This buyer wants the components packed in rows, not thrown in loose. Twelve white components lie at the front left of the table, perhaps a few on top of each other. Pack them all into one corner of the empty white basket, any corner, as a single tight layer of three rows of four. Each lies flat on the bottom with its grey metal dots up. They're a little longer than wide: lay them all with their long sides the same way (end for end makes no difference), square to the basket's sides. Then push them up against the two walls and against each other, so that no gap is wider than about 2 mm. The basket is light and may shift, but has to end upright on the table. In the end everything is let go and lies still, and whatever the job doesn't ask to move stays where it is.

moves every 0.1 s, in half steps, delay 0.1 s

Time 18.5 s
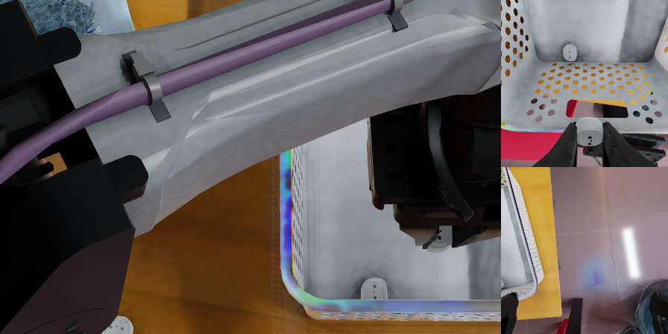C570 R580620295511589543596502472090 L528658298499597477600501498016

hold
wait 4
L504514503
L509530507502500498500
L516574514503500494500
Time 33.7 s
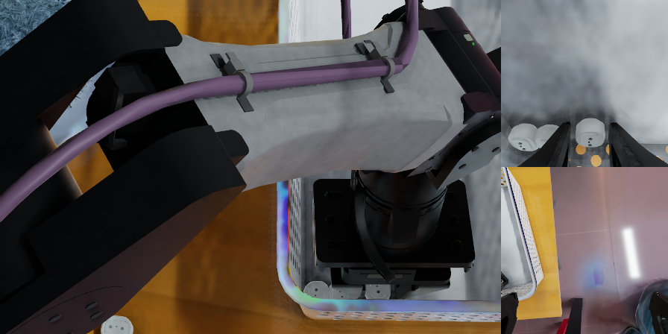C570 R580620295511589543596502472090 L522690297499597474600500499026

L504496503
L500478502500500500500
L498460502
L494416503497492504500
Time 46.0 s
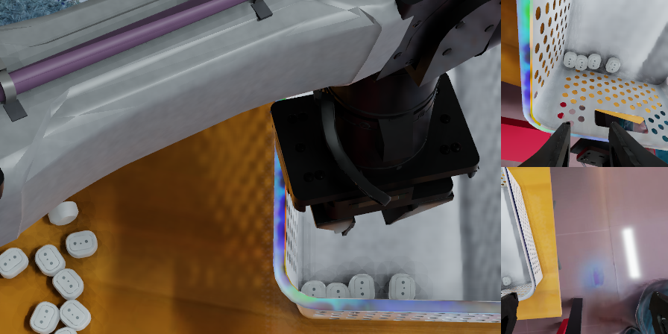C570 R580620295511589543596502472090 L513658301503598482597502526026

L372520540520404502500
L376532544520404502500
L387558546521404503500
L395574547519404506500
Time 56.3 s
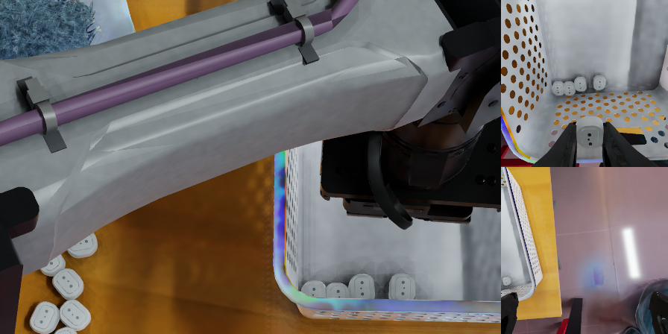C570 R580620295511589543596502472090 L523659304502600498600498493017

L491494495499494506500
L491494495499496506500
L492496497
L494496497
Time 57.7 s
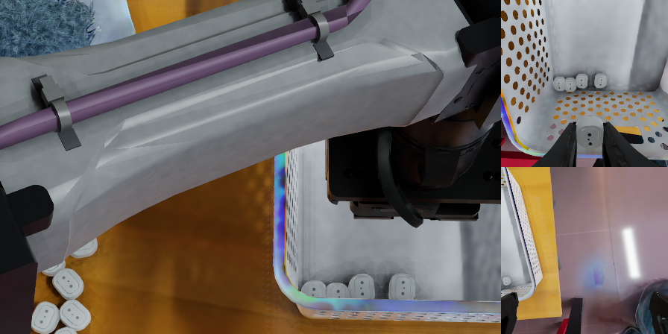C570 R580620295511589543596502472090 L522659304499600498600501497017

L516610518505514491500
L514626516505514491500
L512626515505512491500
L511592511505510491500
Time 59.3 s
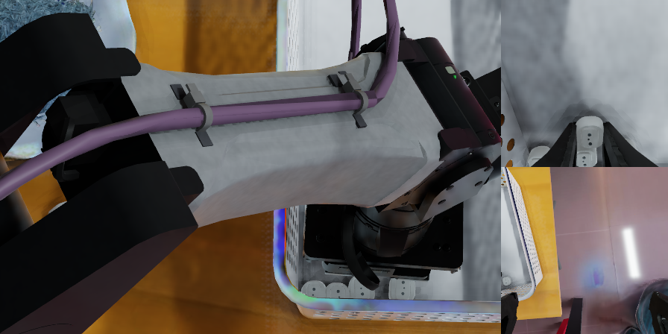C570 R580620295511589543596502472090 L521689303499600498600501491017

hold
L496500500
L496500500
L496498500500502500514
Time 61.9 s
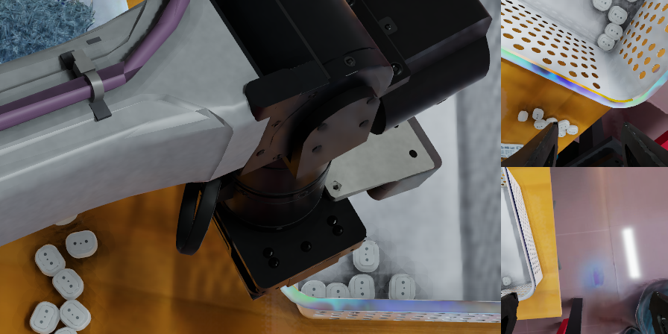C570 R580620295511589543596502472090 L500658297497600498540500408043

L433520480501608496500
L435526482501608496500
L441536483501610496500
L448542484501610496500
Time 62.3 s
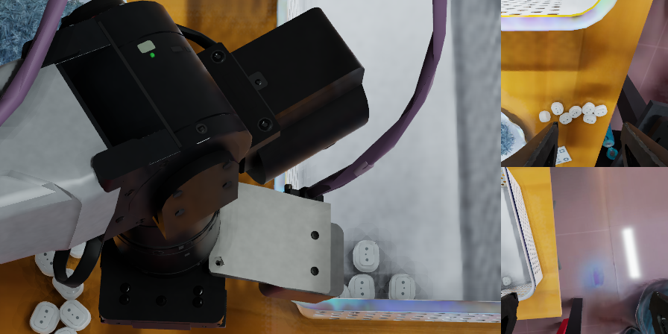C570 R580620295511589543596502472090 L486661292497600500490500401043

L454550488501610496500
L460556489501610496500
L465564492501608496500
L469570494501608496500
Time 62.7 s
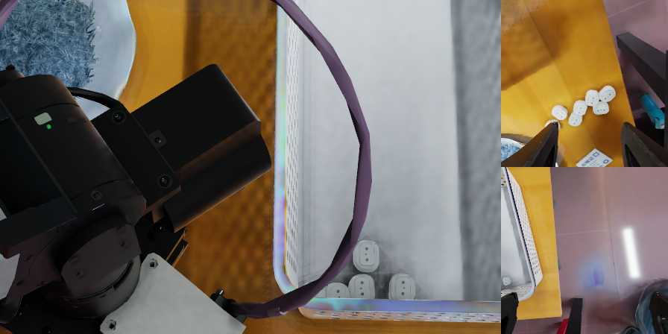C570 R580620295511589543596502472090 L476669288497600502442500419043

L473570495501598496500
L477566495499588494500
L488548498499564494500
L494532499497544494500
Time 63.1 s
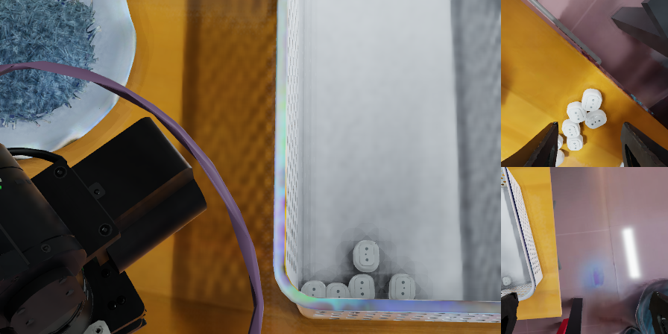C570 R580620295511589543596502472090 L468680285496600502412498453043

L504516501499526494500
L506508501498514496500
L506504499498508496500
L506504497
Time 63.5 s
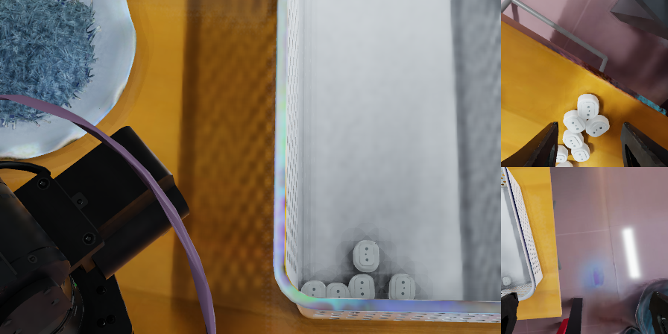C570 R580620295511589543596502472090 L467683286498600503406499466043

L503504496
L503504496
L503504496
L503504496
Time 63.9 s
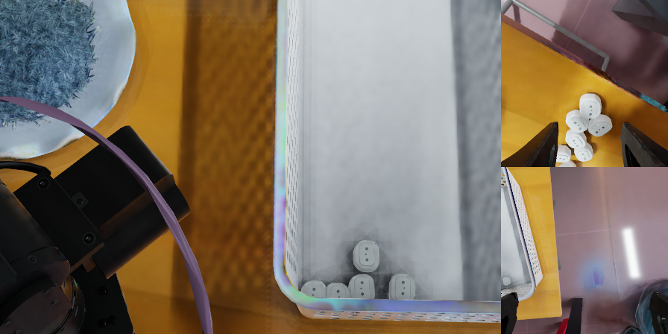C570 R580620295511589543596502472090 L467683286498600504405500467043

L501504494
L501502494
hold
hold
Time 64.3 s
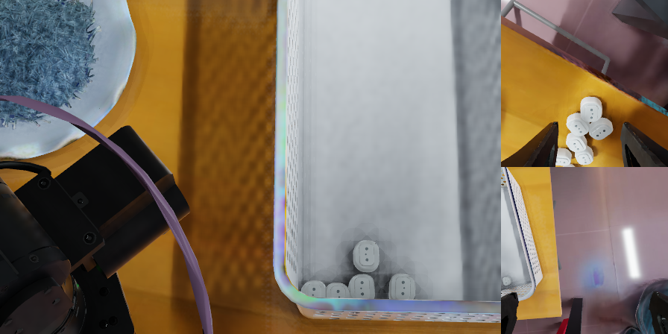C570 R580620295511589543596502472090 L468683285499600503405500467043

hold
hold
L502510504
L505522505502500498500
L505528505
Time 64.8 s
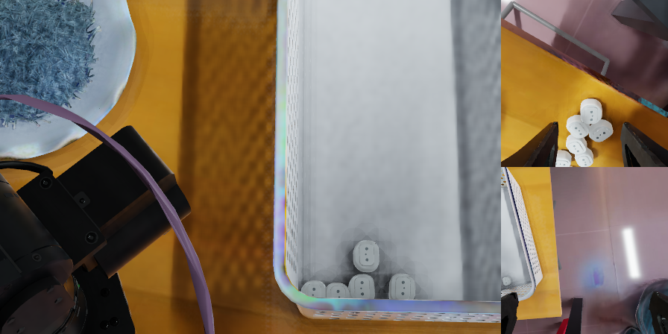C570 R580620295511589543596502472090 L468685285499600501406499467043

L505526505
L507522509
L507522509
L505522507502500498500
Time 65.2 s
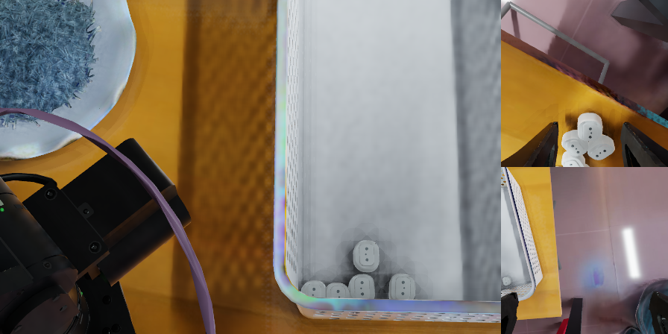C570 R580620295511589543596502472090 L467688285499600501406499467043

L505520505
L504512503
L502506504
L502500504
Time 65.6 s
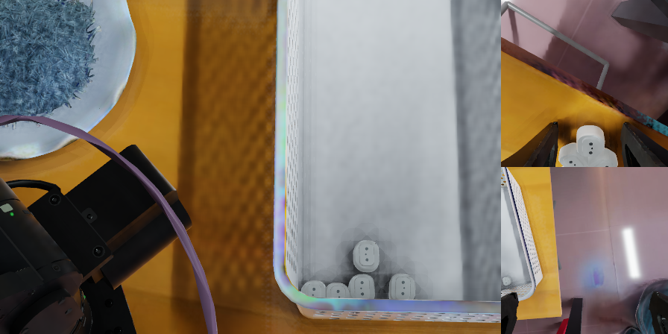C570 R580620295511589543596502472090 L467691285499600501406499467043

hold
L502500504502500500467
L502500504502500500467
L502500504502500500481
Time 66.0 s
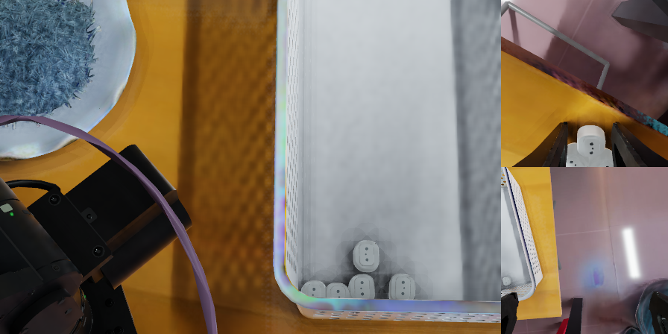C570 R580620295511589543596502472090 L467691285499600501406499467024

L500500502502500500493
L500500502502500500492
L500500502502500500492
L498484498500500502490
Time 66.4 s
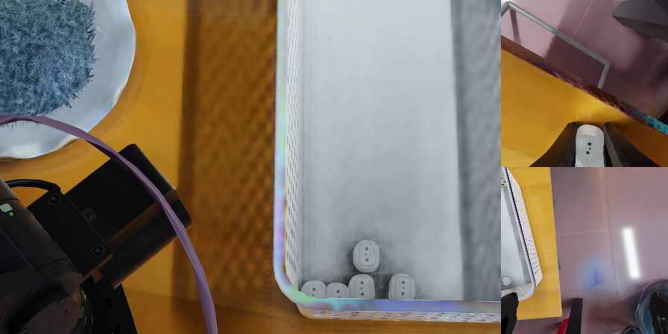C570 R580620295511589543596502472090 L468691285499600501406499467018

L495466495498498502490
L500438496499472504490
L508416501499446504490
L519406504499418504490
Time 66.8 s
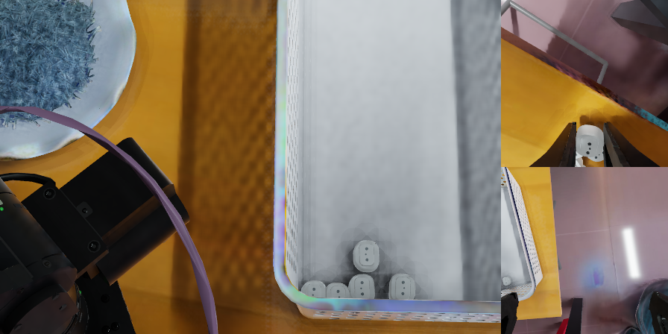C570 R580620295511589543596502472090 L468686285499600501408500461018

L520406500497402506490
L522410497497394506490
L524414497497392506490
L530422500497390506490
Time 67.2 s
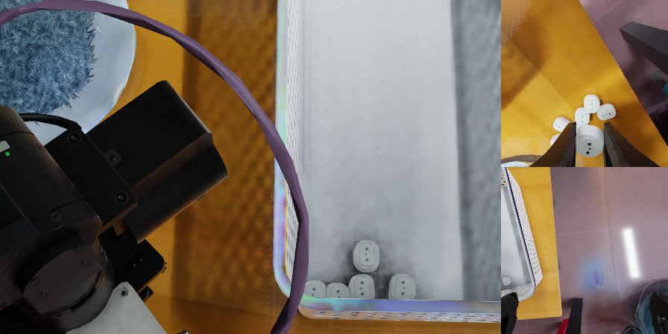C570 R580620295511589543596502472090 L474672288500600502432502427018

L537428504497388506490
L545440508497388504490
L552448510498388502490
L560458513500388502490
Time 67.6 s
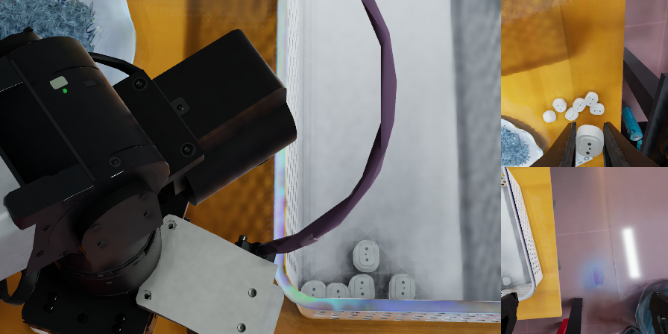C570 R580620295511589543596502472090 L482662290498600501476500403018

L566464514500388502490
L577476519500388500490
L581484520502386500490
L585492522502388500490
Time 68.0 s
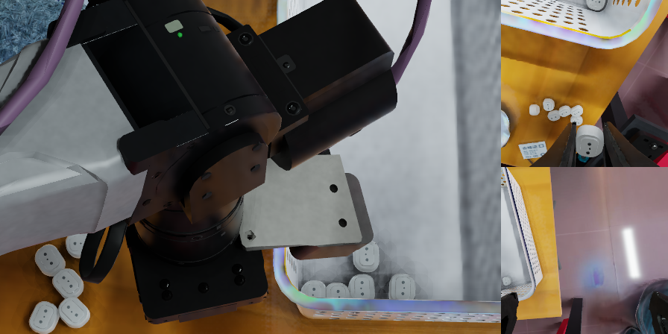C570 R580620295511589543596502472090 L494658294497600499533500406018

L590494523502388500490
L592496527502388500490
L592496527504388500490
L592496525504390501490
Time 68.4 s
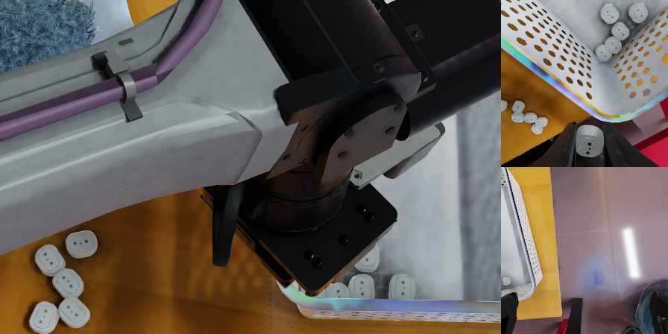C570 R580620295511589543596502472090 L506658298498600497571500430018

L590496523504390501490
L583498522502400502490
L573498521502410504490
L552498514502434504490
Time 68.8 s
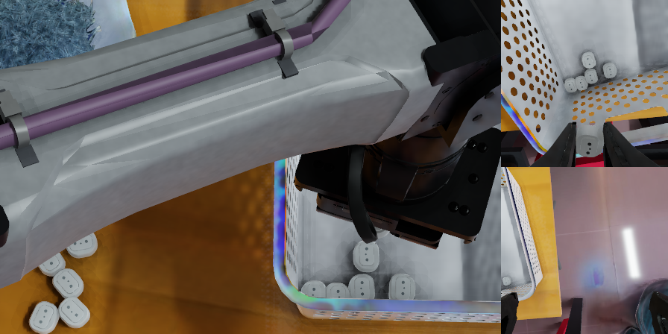C570 R580620295511589543596502472090 L521659302500600497596499472018

L535498508502454504490
L514498500502472504490
L506496499503484506490
L502496500503492506490
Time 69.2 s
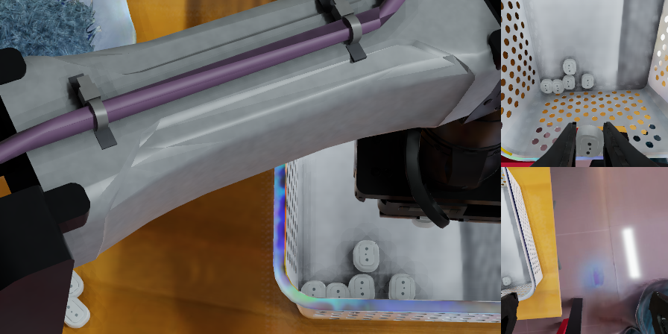C570 R580620295511589543596502472090 L526659304501600497600499494018

L502498502502494504490
hold
hold
hold
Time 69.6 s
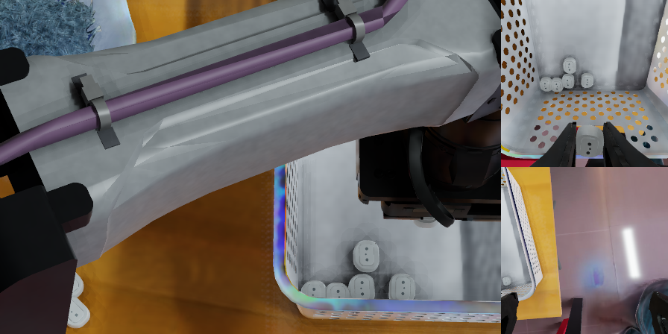C570 R580620295511589543596502472090 L527659303501600497600499497018

hold
hold
hold
hold
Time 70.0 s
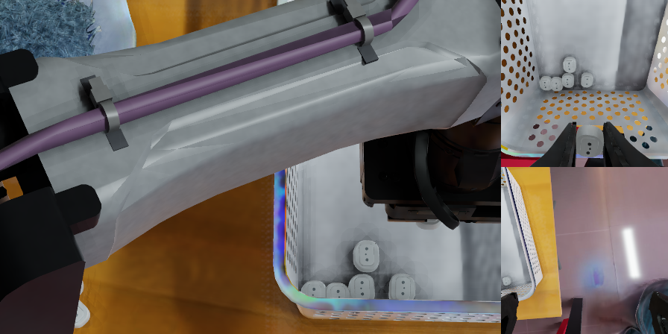C570 R580620295511589543596502472090 L527659303500600497600500497018

hold
hold
hold
L504506514
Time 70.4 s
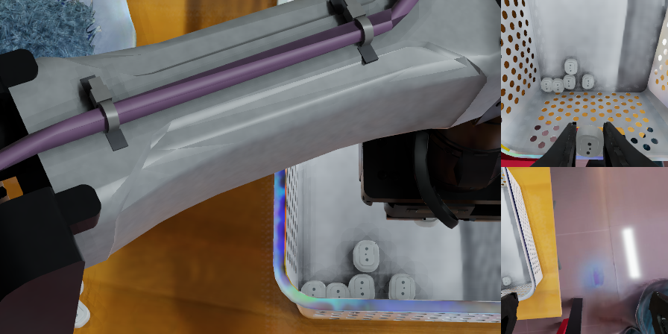C570 R580620295511589543596502472090 L527659304499600498600501497018

L508514529500498500490
L518558532503492494490
L524598531505488489490
L514628518505488491490
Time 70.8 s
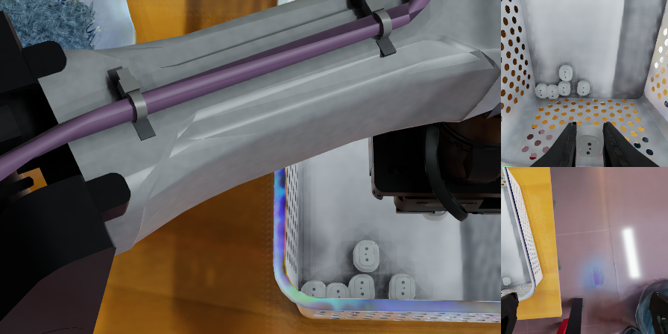C570 R580620295511589543596502472090 L528663306499600498600501499018

L511638511503488494490
L509610509503492494490
L507578507503494492490
L511548507505496491490
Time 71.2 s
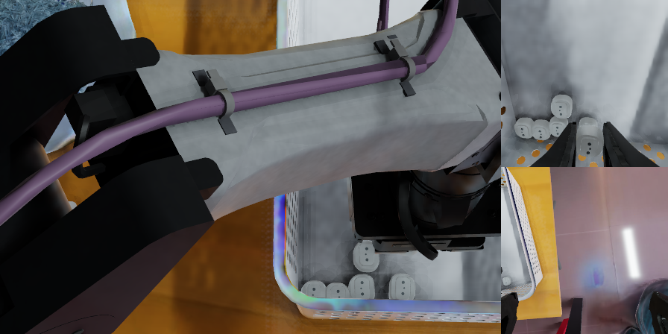C570 R580620295511589543596502472090 L527682305497600497600503503018

L509536505503498492490
L506532501503498496490
L500532498
L494528497
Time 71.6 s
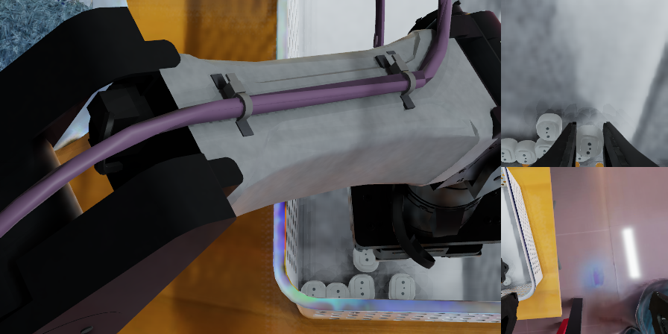C570 R580620295511589543596502472090 L528687306500600499600500504018

L492522497
L487516496
L486512498
L478508499
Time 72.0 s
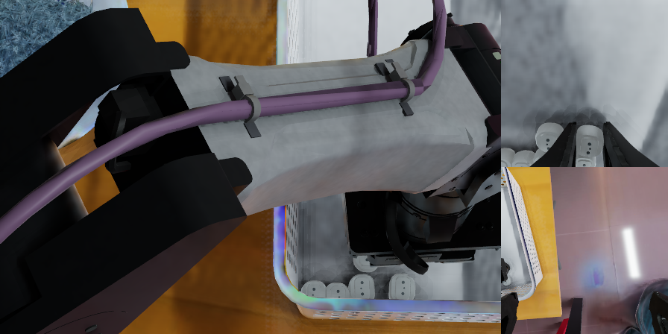C570 R580620295511589543596502472090 L527689306499600499600501505018

L476502501
L472498499500500496494
L464498498500502498495
L464498500498500500495
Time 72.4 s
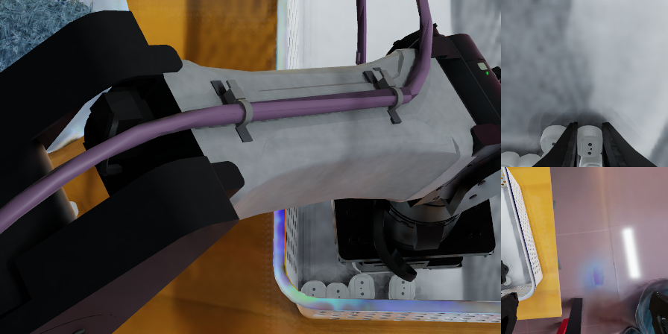C570 R580620295511589543596502472090 L525690305500600499600500505016

L466498500498502500505
L476498501
L478498499
L484498500
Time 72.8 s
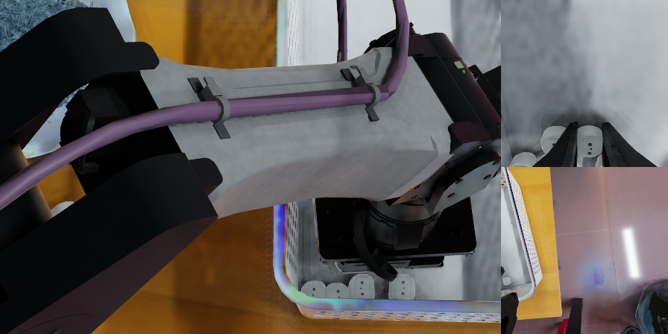C570 R580620295511589543596502472090 L522690305500600499600500505016

L484498498
L484498498
L484498498
L486498500498500500514
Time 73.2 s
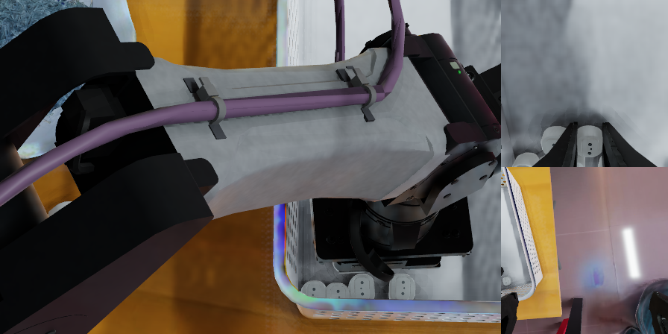C570 R580620295511589543596502472090 L522690305500600499600500504016

L494498501500500498509
L500498500500500498506
L504498500
L504498500
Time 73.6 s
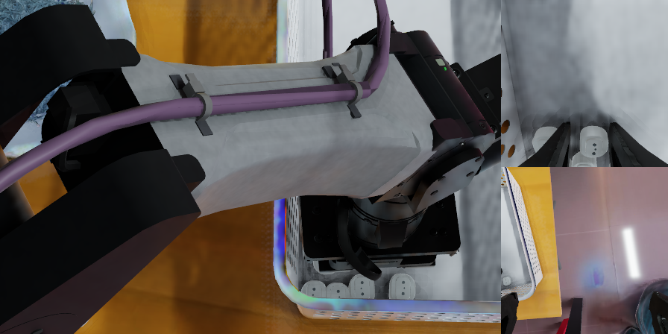C570 R580620295511589543596502472090 L520690305499600499600501504026

L504498500
L500482500
L498466500498502500500
L494424501497512504500
L490388501493522507500
L499352508494532503500
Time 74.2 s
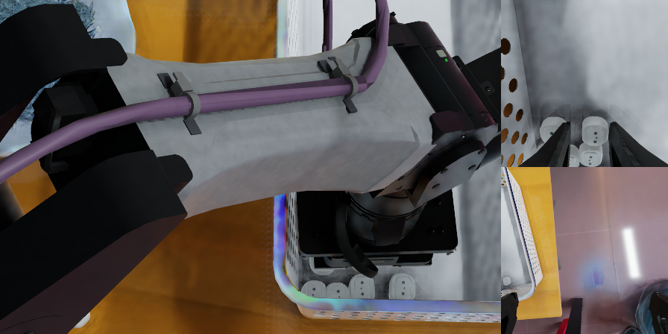C570 R580620295511589543596502472090 L519686305498600498600502502026

L497336508494538501500
L480360498494546503500
L463392491492554503500
L439434477491572507518
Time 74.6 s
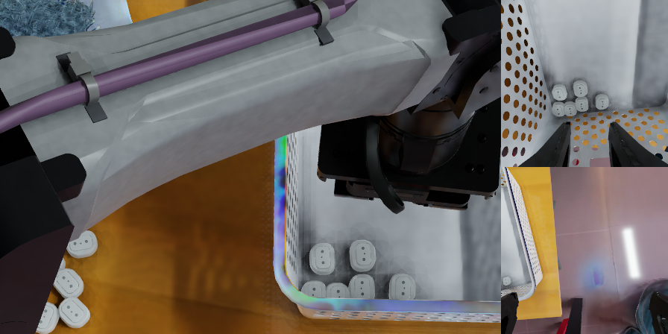C570 R580620295511589543596502472090 L522664308501600499599498483026

L430458474491586507518
L418476470493598505511
L405492463493604505500
L399500464493606507500
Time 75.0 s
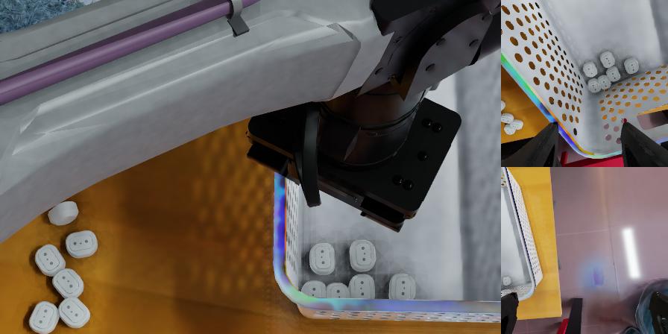C570 R580620295511589543596502472090 L511658305497600495585500447043

L403502468495606505500
L410508473499608504500
L412514477499608506500
L421524484502608504500
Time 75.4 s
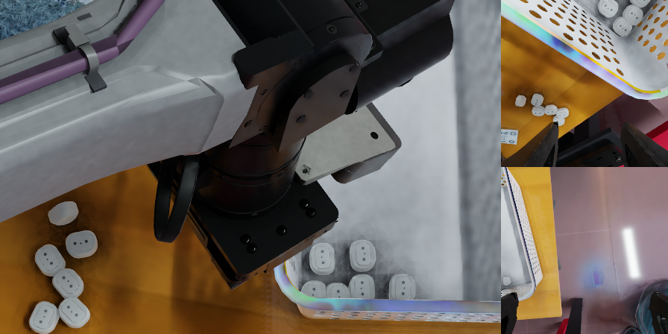C570 R580620295511589543596502472090 L494660298491599494549499413043

L430532490502606504500
L439544495504606503500
L450552500506606501500
L458564503508606501500
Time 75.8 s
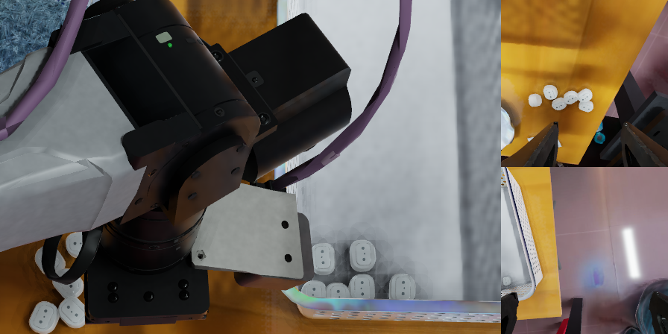C570 R580620295511589543596502472090 L480666293485599498501498400043

L462570505510606501500
L471570508510596501500
L479566509508588499500
L491546509508564499500
